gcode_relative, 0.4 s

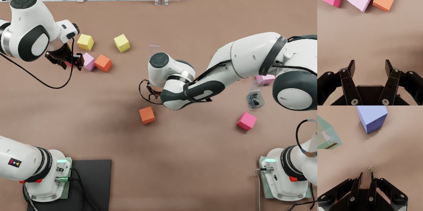R 319 21 35, 0 0 -100, -55 -83 0, 32. L 380 391 241, 0 0 -100, -12 -99 0, 63. Camera -95 17 1036, 35 1 -94, 0 -100 -1

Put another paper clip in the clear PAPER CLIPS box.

T1 G91 G1 X0.4 Y-0.6 Z0.7 A0.0 B0.0 C0.0 S31.5
T2 G91 G1 X0.0 Y0.0 Z0.0 A0.0 B0.0 C0.0 S62.1
